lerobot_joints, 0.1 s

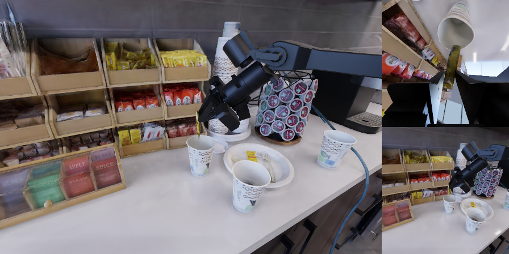R joints 25 130 131 -48 -21 142, 507 309 205, 43 60 -68, -89 39 -21, 20. Camera 99 537 417, 80 -38 -47, -43 -90 2
{"j1.pos": 25.3, "j2.pos": 129.8, "j3.pos": 130.8, "j4.pos": -47.6, "j5.pos": -21.1, "j6.pos": 142.1, "grip.pos": 24}

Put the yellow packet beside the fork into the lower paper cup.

{"j1.pos": 23.8, "j2.pos": 129.8, "j3.pos": 130.6, "j4.pos": -48.3, "j5.pos": -23.7, "j6.pos": 148.4, "grip.pos": 18}
